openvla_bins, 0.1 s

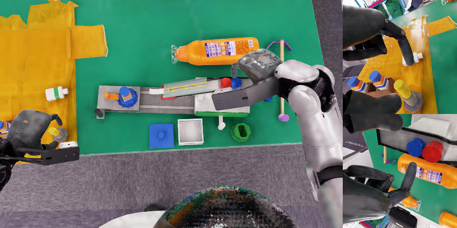R 181 -80 801, -14 27 95, -42 -89 19, 47, tips 26 115 129, 35 133 154, 23 95 76, -2 102 77, -25 106 74. L -327 53 866, 16 18 97, -15 98 -16, 44, tips 48 -119 121, 48 -137 149, 20 -97 66, 0 -104 68, -17 -108 66. Camera 985, 0 -24 -97

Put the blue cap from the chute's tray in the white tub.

130 126 128 128 129 129 131 128 128 128 128 128 128 128 128 128 128 128 128 128 128 128 128 128 128 128 128 128 127 128 128 128 128 128 128 128 128 128 128 128 128 128 128 128
